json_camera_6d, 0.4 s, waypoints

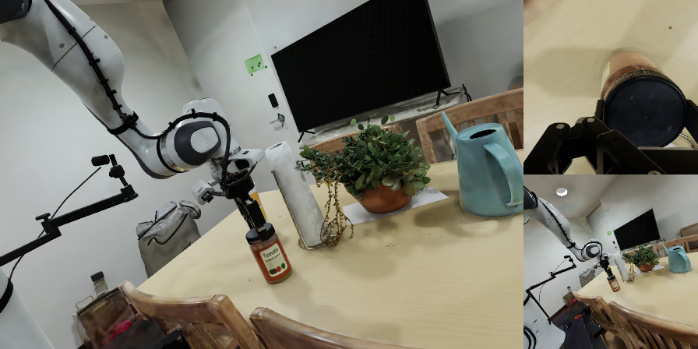R -5 145 819, 39 89 22, -29 -10 95, 73. Camera 423, -40 -89 -21
{"arm": {"position": [-0.005, 0.145, 0.819], "rotation": [-0.871, 0.438, -0.224, -0.295, -0.099, 0.950], "gripper": 0.073}}

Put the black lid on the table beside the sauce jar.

{"arm": {"position": [-0.009, 0.136, 0.815], "rotation": [-0.868, 0.440, -0.230, -0.300, -0.096, 0.949], "gripper": 0.033}}
